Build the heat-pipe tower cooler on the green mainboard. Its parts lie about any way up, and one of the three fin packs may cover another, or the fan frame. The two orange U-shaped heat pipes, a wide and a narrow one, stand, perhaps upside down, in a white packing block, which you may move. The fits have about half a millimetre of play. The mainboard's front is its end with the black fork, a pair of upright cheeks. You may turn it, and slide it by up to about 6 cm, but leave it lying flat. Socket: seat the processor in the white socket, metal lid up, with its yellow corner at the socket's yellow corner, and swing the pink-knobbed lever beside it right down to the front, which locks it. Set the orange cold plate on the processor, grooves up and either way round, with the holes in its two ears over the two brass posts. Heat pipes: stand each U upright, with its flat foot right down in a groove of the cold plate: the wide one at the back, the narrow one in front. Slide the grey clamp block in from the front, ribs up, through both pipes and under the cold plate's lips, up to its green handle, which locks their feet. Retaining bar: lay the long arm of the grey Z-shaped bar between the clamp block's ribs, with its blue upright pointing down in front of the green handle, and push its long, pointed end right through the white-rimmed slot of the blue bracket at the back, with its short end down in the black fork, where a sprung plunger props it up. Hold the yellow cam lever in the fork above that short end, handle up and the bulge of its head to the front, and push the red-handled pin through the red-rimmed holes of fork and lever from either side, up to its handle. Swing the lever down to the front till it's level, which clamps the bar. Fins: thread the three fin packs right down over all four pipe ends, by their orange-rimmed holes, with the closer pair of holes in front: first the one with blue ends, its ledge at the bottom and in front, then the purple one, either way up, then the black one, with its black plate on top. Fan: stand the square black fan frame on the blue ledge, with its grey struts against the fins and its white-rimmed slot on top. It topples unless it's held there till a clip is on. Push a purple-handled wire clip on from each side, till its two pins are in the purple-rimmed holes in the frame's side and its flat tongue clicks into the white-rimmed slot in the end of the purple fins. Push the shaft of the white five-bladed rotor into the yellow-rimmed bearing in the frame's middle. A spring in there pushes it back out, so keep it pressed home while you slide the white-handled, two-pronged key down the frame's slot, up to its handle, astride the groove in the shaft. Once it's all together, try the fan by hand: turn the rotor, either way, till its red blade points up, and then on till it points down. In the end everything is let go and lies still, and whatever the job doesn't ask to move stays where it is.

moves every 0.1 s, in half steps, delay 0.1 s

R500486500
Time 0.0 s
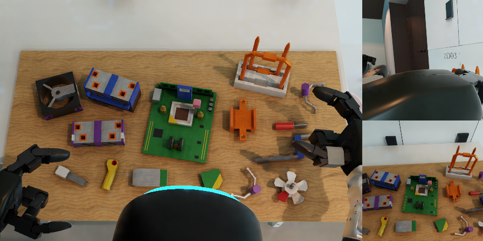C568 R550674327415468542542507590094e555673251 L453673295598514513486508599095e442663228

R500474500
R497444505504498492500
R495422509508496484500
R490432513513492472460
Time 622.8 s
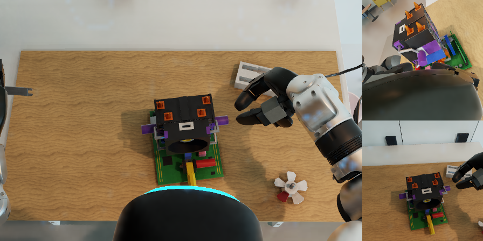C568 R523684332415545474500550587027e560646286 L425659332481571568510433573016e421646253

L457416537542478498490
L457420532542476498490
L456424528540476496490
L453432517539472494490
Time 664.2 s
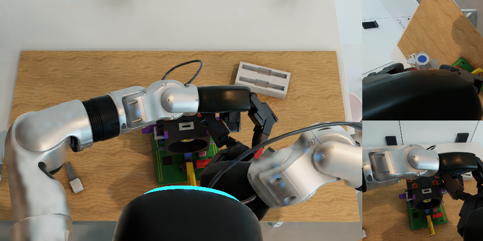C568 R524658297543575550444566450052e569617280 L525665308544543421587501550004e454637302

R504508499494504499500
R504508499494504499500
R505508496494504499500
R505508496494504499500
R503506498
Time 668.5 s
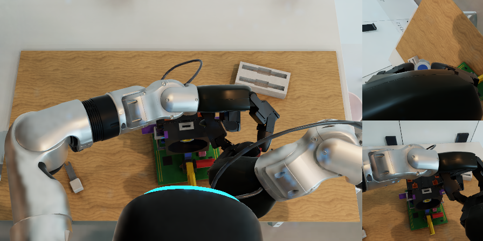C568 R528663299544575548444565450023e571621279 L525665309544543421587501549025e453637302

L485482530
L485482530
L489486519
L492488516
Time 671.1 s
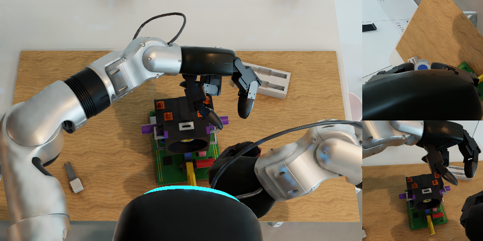C568 R528663299544576548444565450023e571621279 L516659319534557425589505545033e453630302

L478532476530514535514
L478530479532512533510
L475530482533510532507
L473528486538508528506
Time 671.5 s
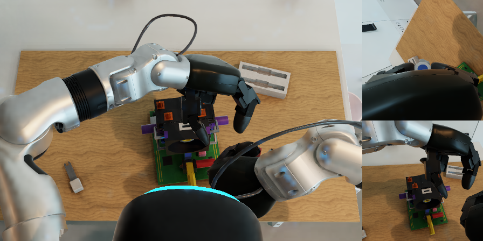C568 R528663299544576548444565450022e571621279 L513662314513577437591516538045e451624301

L473526488538508526505
L472524494540506522505
L472522500543506519500
L470520501544504516500
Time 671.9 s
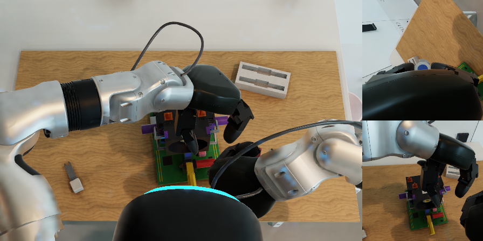C568 R528663299544576548444565450022e571621279 L509664312501589454591518537045e450619300

L471518502545504515500
L473516504547504511500
L472514507549504507500
L473510508548502503500
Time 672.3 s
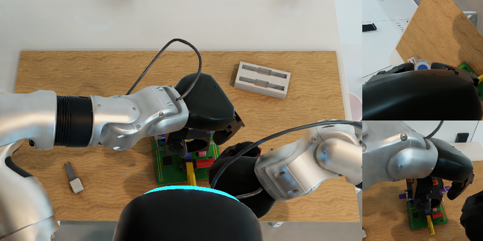C568 R528663299544576548444565450022e571621279 L505666311494598483591513538046e447615298

L473508508548500500500
L472506510549498497500
L470504511547498495500
L470504511548496493500
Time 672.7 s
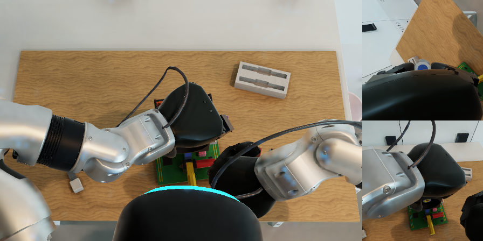C568 R528663299544576548444565450022e571621279 L501667312496599510591500540046e445615297

L469504509548496490500
L463508509547492488500
L459508507546490487500
L454512503546488487500
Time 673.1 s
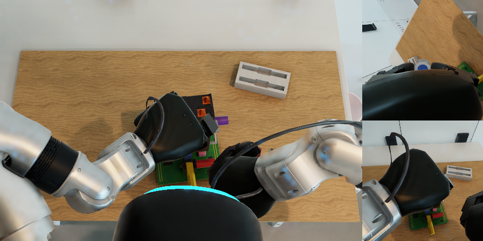C568 R528663299544575548444565450022e571621279 L494669314499594534589485544046e443621297

L453506505550488486500
L444514501545486492500e477574480
L432534495537482496500
L448524493532488498500
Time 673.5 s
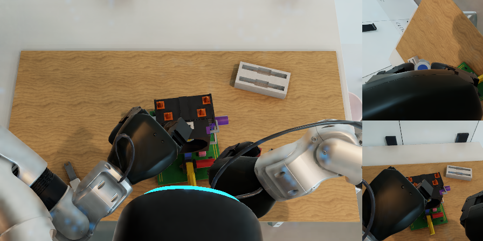C568 R528663299544575548444565450022e571621279 L484674315497583556582470548046e438635294

L457524488527494504500
L451532483522494508500
L441546478518492513500e463544437
L463530483512496508500e471528451
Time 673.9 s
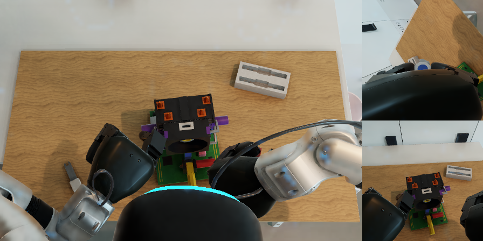C568 R528663299544575548444565450022e571621279 L475680313490575566581467549046e433644287

L468530479510500513500
L465538472508502517500
L450552460506500523500
L466534471504502515500e483514457
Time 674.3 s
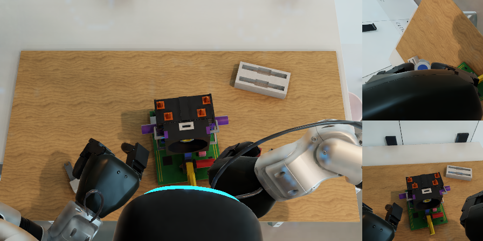C568 R528663299544575548444565450022e571621279 L467688310479569570582473551046e428649278

L470534465501504520500
L466542458497506525500
L463546453495506529500
L471540467499508524500
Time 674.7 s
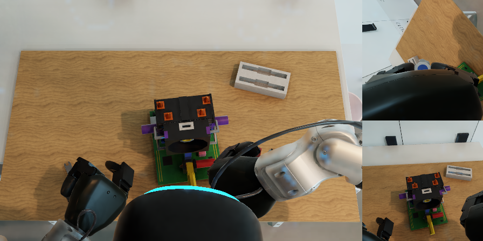C568 R528663299544575548444565450022e571621279 L460695304470566569585486551046e425651268

L474538474499506521500e495510455
L478536476498506517500e498510468
L483532475496506514500
L488526479496506511500
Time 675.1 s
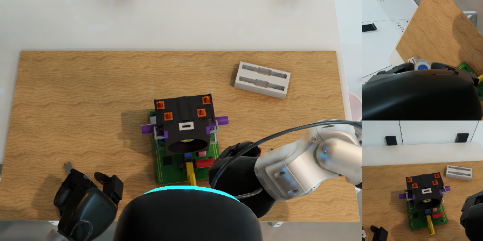C568 R528663299544575548444565450022e571621279 L455700303464560571587495549046e424653262

L489526473493504508500
L494520474493504503500
L497518480493504501500
L499518483493504501500
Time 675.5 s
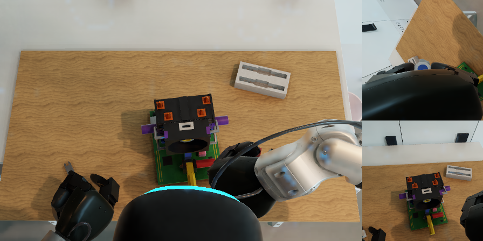C568 R528663299544575548444565450022e571621279 L453702303462559571587498548046e425654262

L499520486493502501500
L499520486492502499500
L499520486492504499500
L499518483492504499500
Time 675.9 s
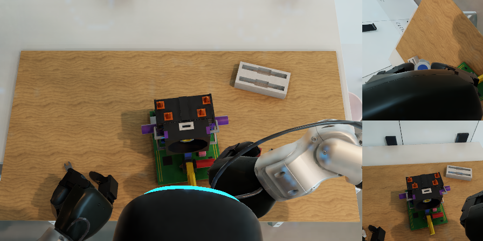C568 R528663299544575548444565450022e571621279 L452703305461559571587498549046e425654263

L501516479492504499500
L504512476492504499500
L504512476494504499500
L506512475494504499500
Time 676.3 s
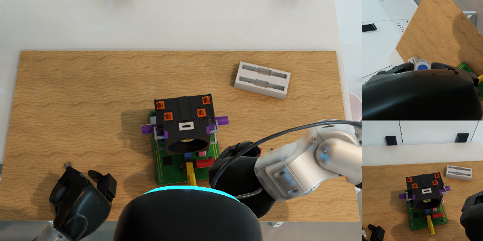C568 R528663299544575548444565450022e571621279 L451704305462559571587498549046e425654263

L504510476494504499500
L505506483
L504504489
L501502492
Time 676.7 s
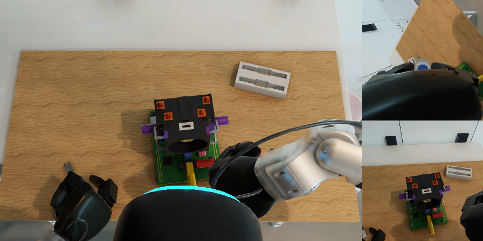C568 R528663299544575548444565450022e571621279 L452705303463560570588499548046e425655262

L501500494
hold
hold
hold
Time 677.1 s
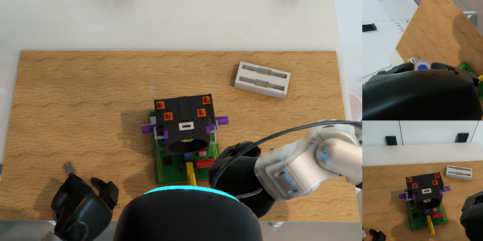C568 R528663299544575548444565450022e571621279 L452705302463561570588499547046e425655262

hold
L495504504
L493508508
L492512512
L494512512
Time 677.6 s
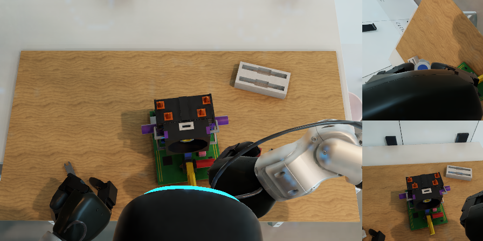C568 R528663299544575548444565450022e571621279 L451706303463561570588499547046e425655262

L496508511
L496508511
L496508514
L497508512
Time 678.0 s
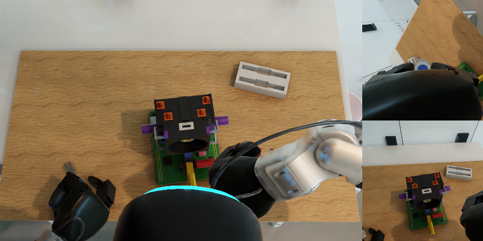C568 R528663299544575548444565450022e571621279 L450708304463561570588499547046e426655262

L497504510500498500460
L501502507500498500460
L502500506500500500465
L501500504500498500480
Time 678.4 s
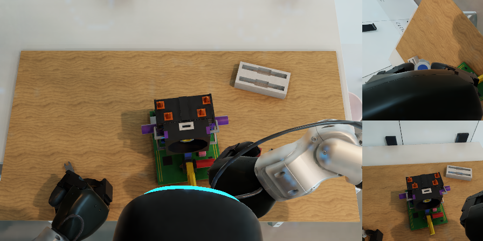C568 R528663299544575548444565450022e571621279 L450708304463561570588500547016e426656263

L501500504500500500489
L501500504500500500489
L502500503500500500489
hold
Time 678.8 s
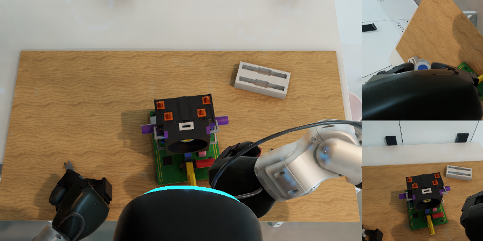C568 R528663299544575548444565450022e571621279 L450708305463561570588500547016e426656263

hold
hold
hold
R482518507510504490490
R463538514521508481490
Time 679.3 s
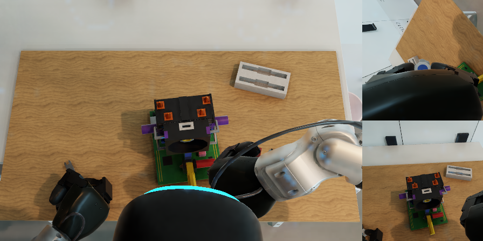C568 R527664300546574549444567451022e568623282 L450708305462561570588500548016e426656263

R450550514527510476490
R454550519531514475490
R454550519533516477490
R455550523534516475490
